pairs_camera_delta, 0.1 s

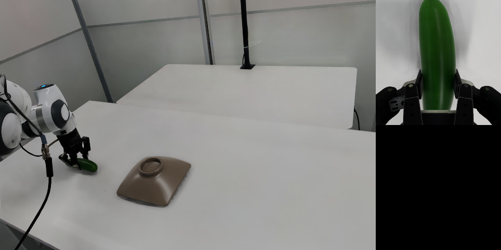R -427 158 1125, 18 83 53, 46 -55 70, 43. Camera 677, -18 -83 -53

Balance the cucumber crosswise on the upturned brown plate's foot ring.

position x=+5 y=-22 z=-19 rotation rx=-0.1 ry=-0.1 rz=+0.0 grip=-40
